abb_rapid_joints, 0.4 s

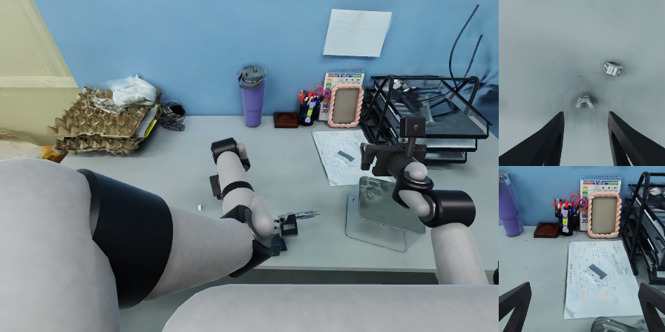R joints 25 20 15 -142 19 39 -3, 539 -272 263, 96 1 -26, 1 -100 0, 89. L joints -10 -33 26 -74 -26 70 8, 559 133 35, 19 6 -98, 28 -96 0, 36. Torso joints 666. Base. Camera 62 59 678, 70 1 -71, 0 -100 -1
T_ROB_R: MoveAbsJ [25.0,20.1,15.1,-141.9,19.1,39.0,-2.6], vmax, fine, tool0;
T_ROB_R: g_MoveTo 89.2;
T_ROB_L: MoveAbsJ [-9.9,-32.9,25.6,-73.8,-26.5,69.8,7.6], vmax, fine, tool0;
T_ROB_L: g_MoveTo 36.2;
Set_torso [666.1];
Set_base [0.0,0.0,0.0];

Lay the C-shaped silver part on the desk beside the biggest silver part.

T_ROB_L: MoveAbsJ [-12.4,-32.2,28.5,-68.3,-26.3,66.1,8.4], vmax, fine, tool0;
T_ROB_L: g_MoveTo 38.0;
